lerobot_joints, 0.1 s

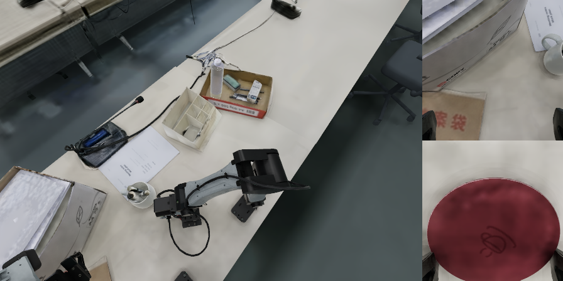R joints 52 93 48 -44 0 0, 155 -34 13, 0 1 -100, 78 -62 0, 89. L joints 23 65 83 -76 18 27, 246 275 294, 57 -10 -81, -17 -98 0, 92. Camera 40 -7 830, 28 -34 -90, -75 -66 1
{"right_j1.pos": 51.9, "right_j2.pos": 92.8, "right_j3.pos": 47.5, "right_j4.pos": -44.2, "right_j5.pos": 0.2, "right_j6.pos": 0.3, "right_grip.pos": 90, "left_j1.pos": 22.7, "left_j2.pos": 65.2, "left_j3.pos": 82.6, "left_j4.pos": -76.4, "left_j5.pos": 18.5, "left_j6.pos": 27.5, "left_grip.pos": 93}

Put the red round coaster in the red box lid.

{"right_j1.pos": 51.7, "right_j2.pos": 93.9, "right_j3.pos": 47.0, "right_j4.pos": -44.7, "right_j5.pos": -0.1, "right_j6.pos": 0.1, "right_grip.pos": 49, "left_j1.pos": 22.7, "left_j2.pos": 65.2, "left_j3.pos": 82.6, "left_j4.pos": -76.4, "left_j5.pos": 18.5, "left_j6.pos": 27.5, "left_grip.pos": 94}
